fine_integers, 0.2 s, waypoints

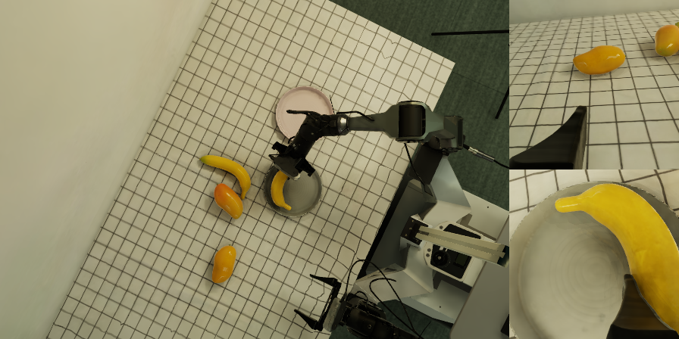R 382 10 45, 2 58 -81, 97 -20 -12, 34. L 177 307 130, 94 5 -33, 1 -99 -11, 100. Camera 433 118 1435, 3 -5 -100, -90 -44 0
38242,1022,4474,-20605,-16122,-5425,3387,17682,30678,12984,-24900,761,-17562,10040

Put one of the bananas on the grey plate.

38125,1208,3344,-20676,-15986,-5330,2734,17683,30676,12988,-24900,759,-17565,10040
